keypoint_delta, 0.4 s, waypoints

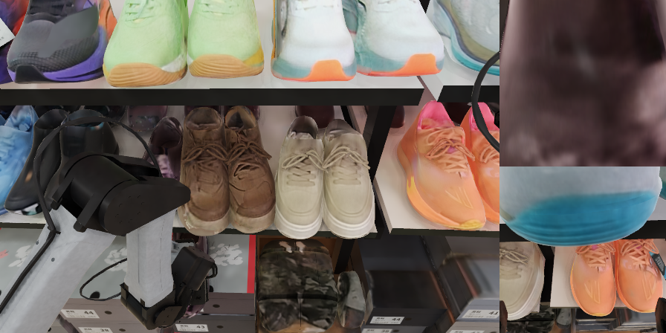R 345 245 339, 2 56 83, 100 1 -3, 98. L -163 730 406, -6 75 66, 100 2 8, 63. Camera 546, -1 68 73, 100 2 0

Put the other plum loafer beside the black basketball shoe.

R500500500 L473425375468511481548511492
